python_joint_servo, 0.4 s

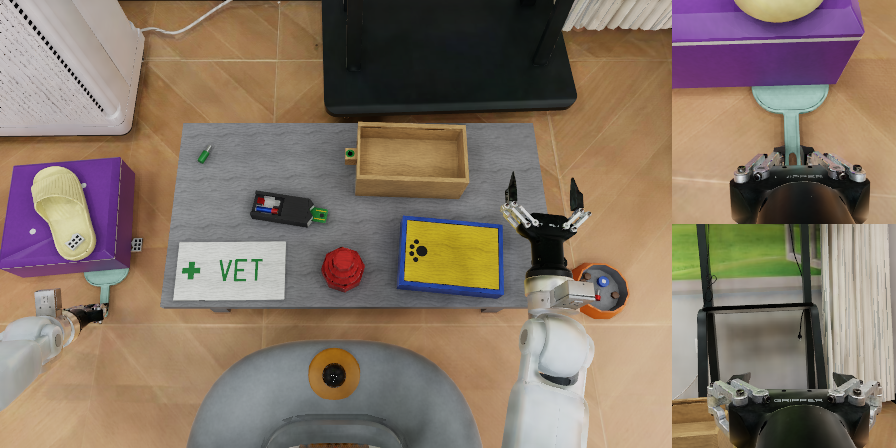R joints -85 85 49 108 13 0 -11, 517 -368 447, 99 -10 1, -10 -99 -5, 101. L joints 34 -32 64 -47 -95 3 8, 372 579 17, 41 4 -91, 8 -100 -1, 19. Camera 155 -4 1198, 34 0 -94, -1 -100 0
right.servo_j([-1.476, 1.480, 0.848, 1.887, 0.234, -0.006, -0.184])
right.gripper.move(0.101)
left.servo_j([0.599, -0.566, 1.114, -0.826, -1.666, 0.048, 0.134])
left.gripper.move(0.019)

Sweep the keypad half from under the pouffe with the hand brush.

left.servo_j([0.590, -0.558, 1.111, -0.938, -1.667, 0.048, 0.037])
left.gripper.move(0.000)
